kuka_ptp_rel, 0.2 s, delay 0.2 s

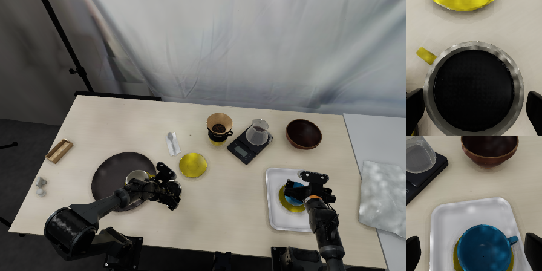R joints -3 46 -24 -5 27 7, 238 -330 191, 73 -8 -68, -11 -99 0, 99. L joints -28 75 -25 -13 19 20, 214 170 67, 37 -26 -89, -56 -83 1, 99. Camera -137 15 1023, 56 3 -83, 8 -100 2

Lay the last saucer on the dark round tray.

R: GRIP(99.8)
L: PTP_REL {A1 4.95, A2 -2.35, A3 -3.73, A4 -3.24, A5 6.85, A6 1.09}
L: GRIP(99.8)
